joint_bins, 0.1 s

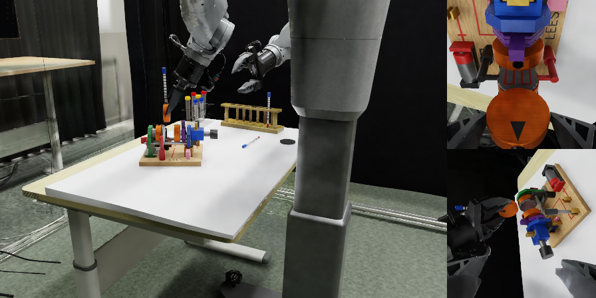R joints -65 -12 25 -61 98 47 72, 335 -379 206, 35 86 -37, -12 -35 -93, 65. L joints 6 -115 36 -53 7 24 -69, 451 -140 150, 45 23 -86, -45 89 0, 52. Camera -139 736 389, 41 -85 -32, -90 -43 0

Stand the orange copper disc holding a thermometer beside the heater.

128 128 128 128 128 128 128 213 130 128 128 129 128 128 129 36
